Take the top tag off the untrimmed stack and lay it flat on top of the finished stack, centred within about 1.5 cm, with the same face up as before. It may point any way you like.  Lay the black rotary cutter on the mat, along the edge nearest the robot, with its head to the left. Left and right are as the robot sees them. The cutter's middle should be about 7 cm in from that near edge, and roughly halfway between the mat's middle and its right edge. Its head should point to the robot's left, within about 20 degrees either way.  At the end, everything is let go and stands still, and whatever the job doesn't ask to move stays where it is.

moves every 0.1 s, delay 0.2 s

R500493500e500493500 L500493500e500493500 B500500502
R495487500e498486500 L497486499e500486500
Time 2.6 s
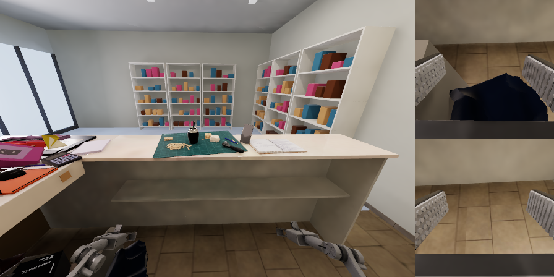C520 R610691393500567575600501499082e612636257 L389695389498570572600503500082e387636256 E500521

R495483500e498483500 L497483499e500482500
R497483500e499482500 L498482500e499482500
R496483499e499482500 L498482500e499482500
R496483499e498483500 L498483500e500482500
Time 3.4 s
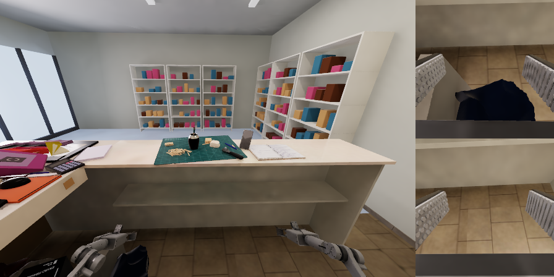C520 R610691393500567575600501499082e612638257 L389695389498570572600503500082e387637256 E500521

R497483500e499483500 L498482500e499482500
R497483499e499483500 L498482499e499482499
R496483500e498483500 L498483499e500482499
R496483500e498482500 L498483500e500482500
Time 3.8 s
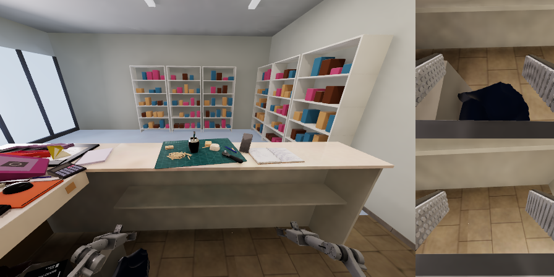C520 R610691393500567575600501499082e612638257 L389695389498570572600503500082e387637256 E500521

R497483500e499482500 L498482500e500482500
R497483500e499482500 L498482500e500482500
R497483500e499483500 L498482500e500482500
R497483499e499483500 L498482499e499482500
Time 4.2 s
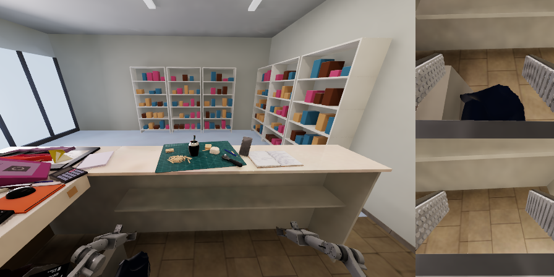C520 R610691393500567575600501499082e612638257 L389695389498570572600503499082e387637256 E500521

R497483499e499483500 L498482500e499482500
R496483500e498482500 L498483500e500482500
R496483500e498482500 L498483500e500482500
R497483500e499483500 L498482499e500482500
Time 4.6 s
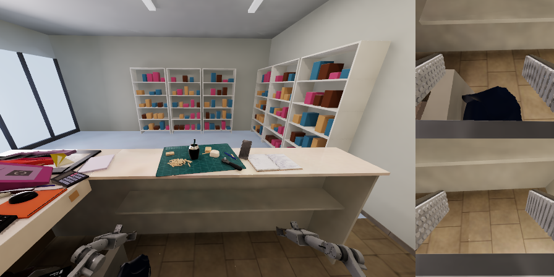C520 R610691393500567575600501499082e612638257 L389695389498570572600503499082e387637256 E500521

R497483500e499483500 L498482499e500483500
R496483500e499483500 L498483500e500482500
R496483500e499482500 L498483500e499482500
R497483500e498482500 L498482500e499482500
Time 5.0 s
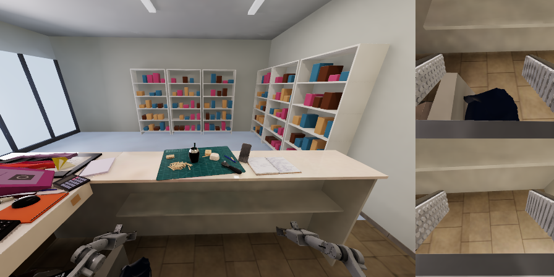C520 R610691393500567575600501499082e612638257 L389695389499570572600503499082e387637256 E500521

R497483500e498482500 L498482500e500482500
R497483500e499482500 L498482500e500482500
R497483499e499483500 L498482500e500482500
R497483499e499483500 L498482500e500483500
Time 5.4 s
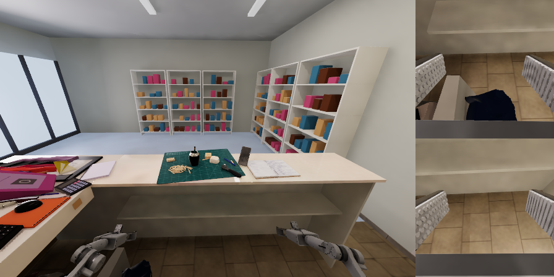C520 R610691393500567575600501499082e612638257 L389695389498570572600503499082e387637256 E500521

R496484500e499483500 L498483500e499482500
R496483500e498482500 L498483500e499482500
R497483500e498482500 L498482499e500482500
R497483500e499482500 L498482499e500482499
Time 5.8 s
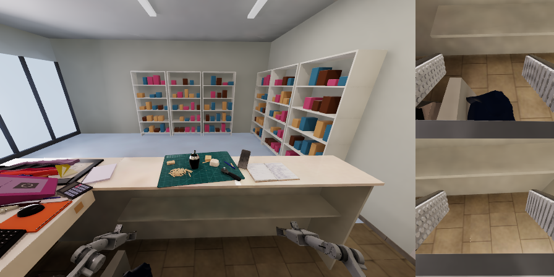C520 R610691393500567575600501499082e612638257 L389695389498570572600503500082e387637256 E500521

R496483500e499483500 L498483500e500482500
R496483499e499483500 L498482500e500482500
R497483499e499483500 L498482500e500482500
R497483500e498482500 L498482500e499482500
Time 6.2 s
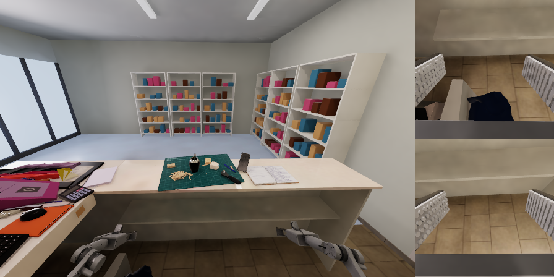C520 R610691393500567575600501499082e612638257 L389695389498570572600503500082e387637256 E500521

R497483500e498482500 L498483500e499482500
R497483500e499483500 L498483500e500482500
R496483500e499483500 L498482500e500483500
R496487500e499486500 L498486499e500486499
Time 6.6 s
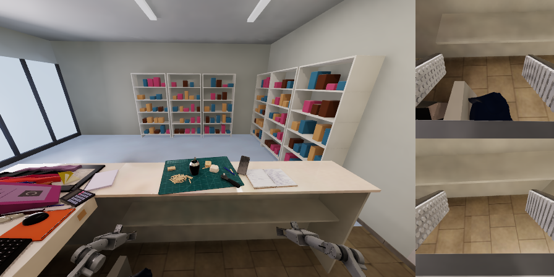C520 R610691393500567575600501499082e612638257 L389695389498570572600503499082e387638256 E500521

R497494499e499493500 L498493499e500493499
R497499500e498496500 L498499500e500496500
R496500500e498496500 L498500500e500496500
R497500500e498496500 L498500500e500496500
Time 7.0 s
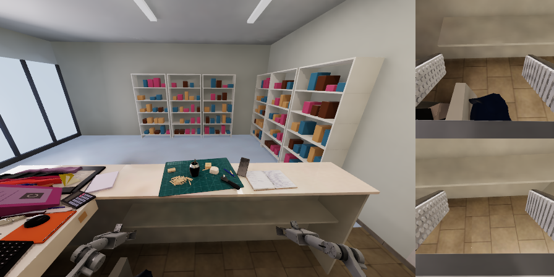C520 R609690393500566575600501499082e612638257 L389693389498569572600503500082e387637256 E500521

R497501500e498496500 L498500500e500496500
R496500500 L498500499
R498500500
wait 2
R496496497499499500500 L502494499499500500500
R492493493498498499500 L505489497497500500500
R485488488496497498500 L510478495494500500500
R479483484495496498500 L514468494492500500500e482494521
R471475478493494498500e503499503 L521454492489500499500e480492536
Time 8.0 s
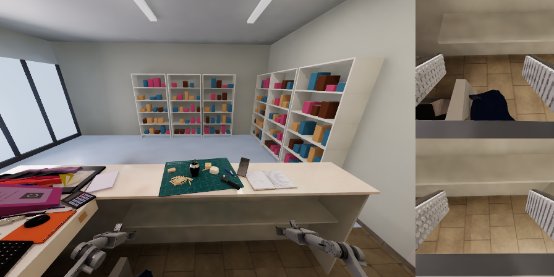C520 R606688390499570572600499502082e612638257 L391690386498574567600503500082e386636260 E500521

R464469471491492497500e505498509 L526444489486502500500
R458465468490491496500 L528437488484501500500
R458465464486490496500 L533429491485501499500
R474476482494494497500 L521455501494501499500
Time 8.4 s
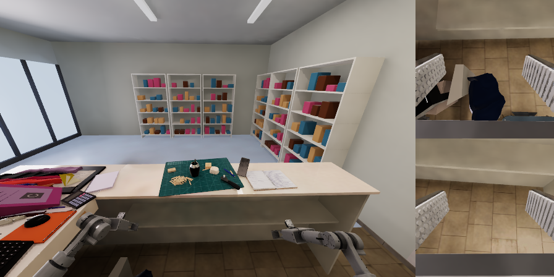C520 R591677376495580560599496513082e619633264 L400669380498588548600502500082e384632277 E500521

R476469484498493495500e657332667 L520455497492500499500e511481554
R472465468491490492500e592310683 L526443483483500500500e523470577
R477459451485489488500e528323660 L531433490485501499500
R488453447484491485500e483358619 L531434493486500499500
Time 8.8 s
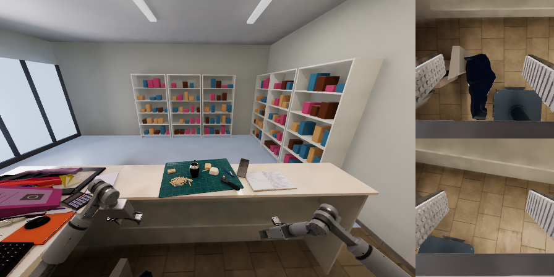C520 R565667368483584552596503528082e640609295 L410649374498596529600502499082e392622302 E500521

R482448457487491486500e456409577 L527445492487501499500
R461452471491489493500 L524452493490501499500
R451459465489490496500 L518463493492500499500
R450460465489489496500 L515470496493500499500e513473522
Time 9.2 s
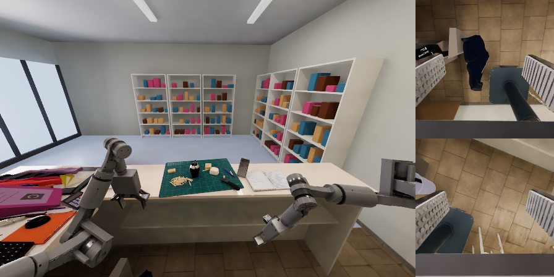C520 R555649347493595529591494540082e633571333 L420625369498600508600502499082e405605325 E500521

R453463466489490497500 L510480497495501500500e504482516
R457466468490491497500 L505489498498501500500
R462471473491492497500 L502495499
R467475476492493497500
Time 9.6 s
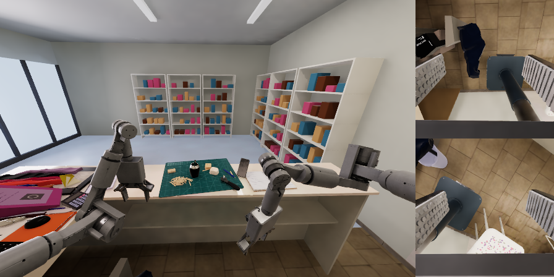C520 R537634332496599511584497554082e609565341 L425616367499600501600501498082e411595331 E500521

R475481481495495498500e468486503 Le492500504
R481486486496496499500e477488502 Le490500504
R487490491497497499500
R490493494498498500500
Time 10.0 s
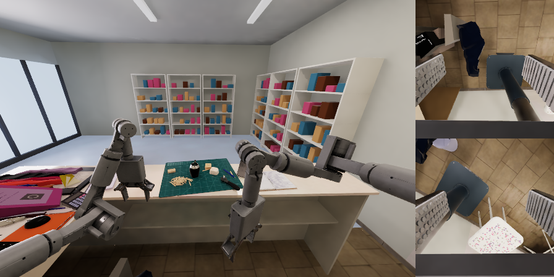C520 R525625323499600501579500561082e594560343 L426616367500600500600500498082e410595332 E500521

R495497497
Le493500504
Le493500504
hold
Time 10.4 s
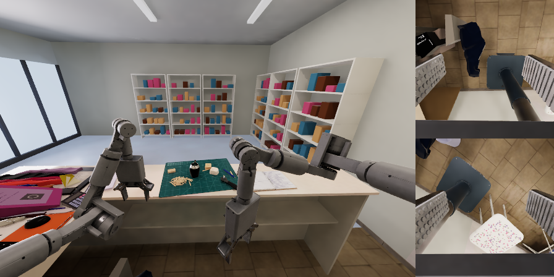C520 R523623322499600499578501562082e591558343 L426616367500600500600500498082e409594332 E500521

hold
E500636
E500636
E500591
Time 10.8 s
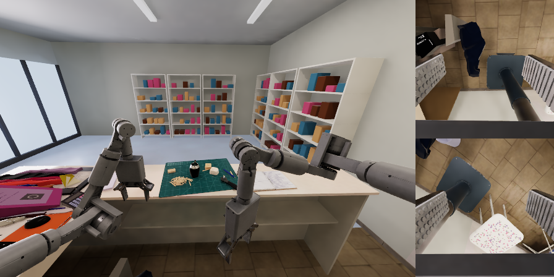C529 R523622320499600499578501562082e591556342 L426614365500600500600500498082e408592331 E500528

E500525
hold
hold
B505499500
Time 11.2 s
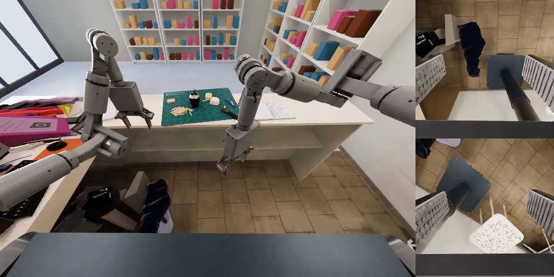C548 R523617318499600499578501562082e591552340 L426609363500600500600500498082e408588329 E500548

B510498500
B514497500
B517496500
B517495500
B517495500
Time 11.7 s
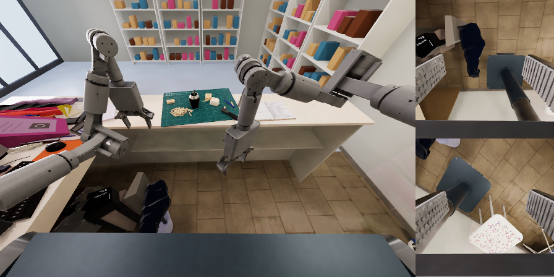C548 R523617318499600499578501562082e591552340 L426609363500600500600500498082e408588329 E500548

B518495500
B518496500
B518496500
B517496500
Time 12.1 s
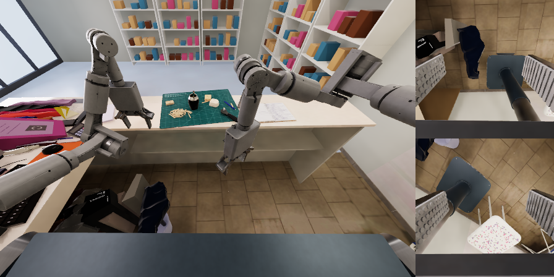C548 R523617318499600499578501562082e590552340 L426609363500600500600500498082e408588329 E500548

B517495500
B517495500
B517495500
B518495500
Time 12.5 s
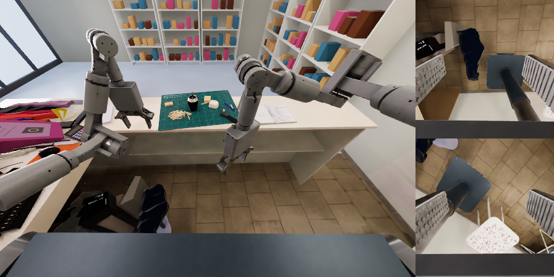C548 R523617318499600499578501562082e590552340 L426609363500600500600500498082e408588329 E500548

B518496500
B518496500
B517496500
B517495500
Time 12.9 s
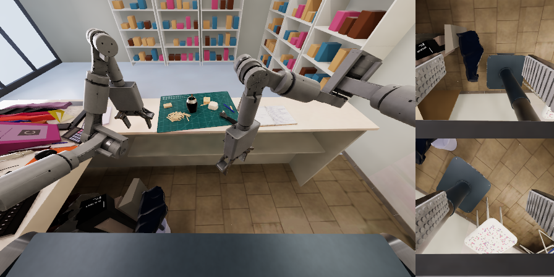C548 R523617318499600499578501562082e591552340 L426609363500600500600500498082e408588329 E500548

B517495500
B517495500
B518495500
B518496500
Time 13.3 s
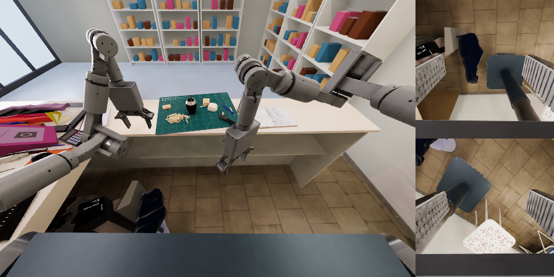C548 R523617318499600499578501562082e590552340 L426609363500600500600500498082e408588329 E500548

B518496500
B517496500
B517495500
B517495500
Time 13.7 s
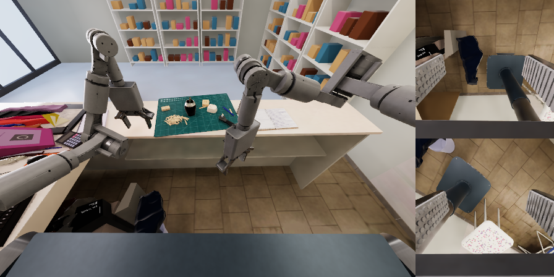C548 R523617318499600499578501562082e591552340 L426609363500600500600500498082e408588329 E500548

B517495500
B518495500
B518496500
B518496500
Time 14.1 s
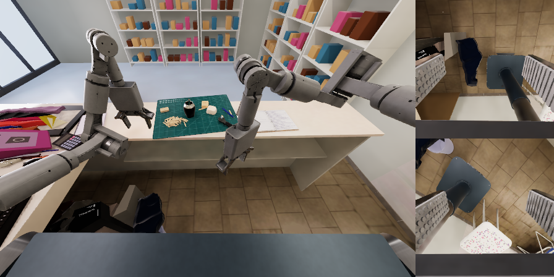C548 R523617318499600499578501562082e590552340 L426609363500600500600500498082e408588329 E500548

B517496500
B517495500
B517495500
B517495500
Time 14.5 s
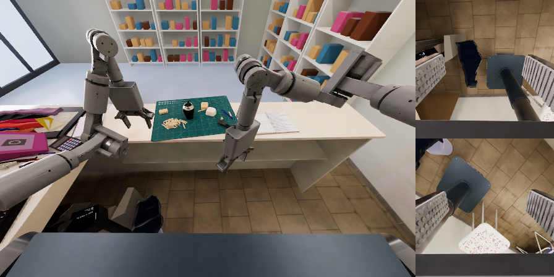C548 R523617318499600499578501562082e591552340 L426609363500600500600500498082e408588329 E500548

B518495500
B517496500
B518496500
B517496500
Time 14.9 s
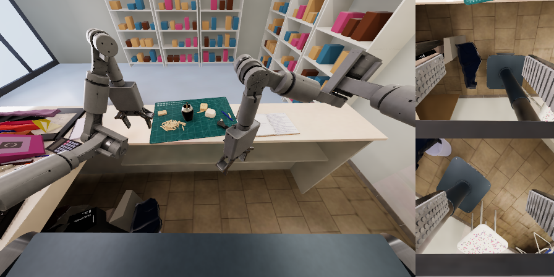C548 R523617318499600499578501562082e590552340 L426609363500600500600500498082e408588329 E500548

B517495500
B517495500
B518495500
B518495500
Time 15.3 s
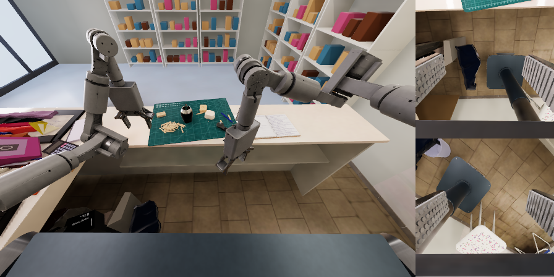C548 R523617318499600499578501562082e590552340 L426609363500600500600500498082e408588329 E500548

B518496500
B518496500
B517496500
B517495500
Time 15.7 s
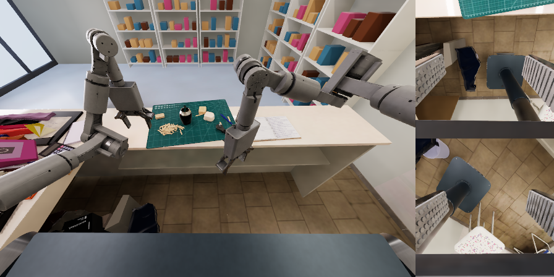C548 R523617318499600499578501562082e591552340 L426609363500600500600500498082e408588329 E500548

B517495500
B517495500
B518495500
B518496500
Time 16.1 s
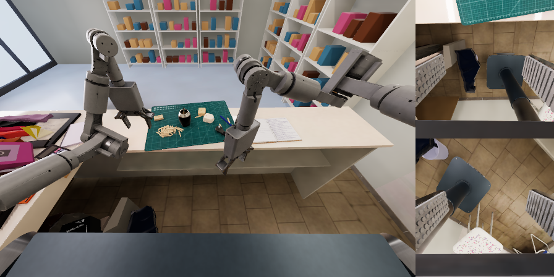C548 R523617318499600499578501562082e590552340 L426609363500600500600500498082e408588329 E500548

B518496500
B517496500
B517495500
B517495500
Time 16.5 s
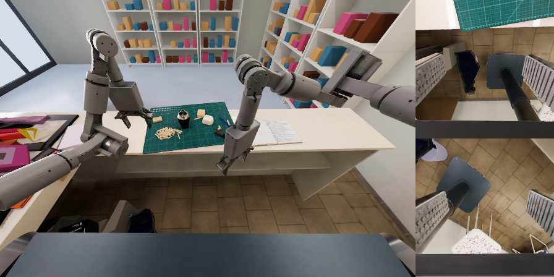C548 R523617318499600499578501562082e591552340 L426609363500600500600500498082e408588329 E500548

B517495500
B518495500
B518495500
B518496500
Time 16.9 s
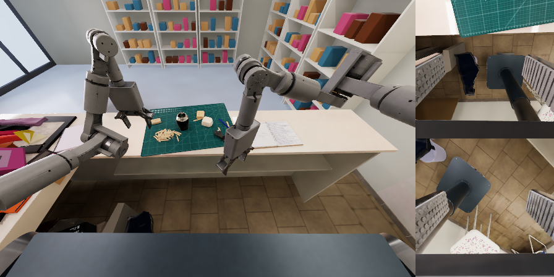C548 R523617318499600499578501562082e590552340 L426609363500600500600500498082e408588329 E500548

B517496500
B517496500
B517495500
B517495500
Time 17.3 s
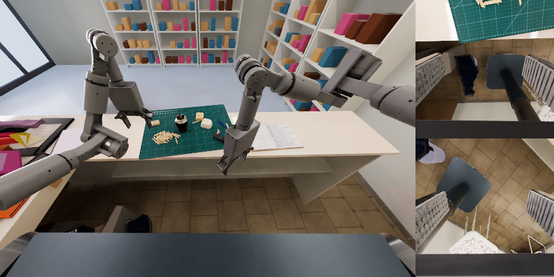C548 R523617318499600499578501562082e591552340 L426609363500600500600500498082e408588329 E500548

B518495500
B518495500
B518496500
B517496500
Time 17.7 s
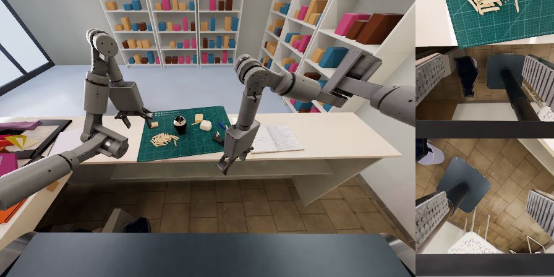C548 R523617318499600499578501562082e590552340 L426609363500600500600500498082e408588329 E500548

B517496500
B517495500
B517495500
B517495500
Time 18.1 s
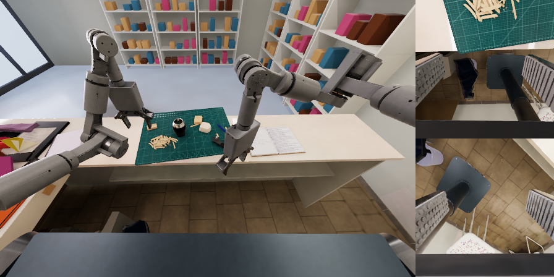C548 R523617318499600499578501562082e591552340 L426609363500600500600500498082e408588329 E500548

B517495500
B518496500
B518496500
B518496500
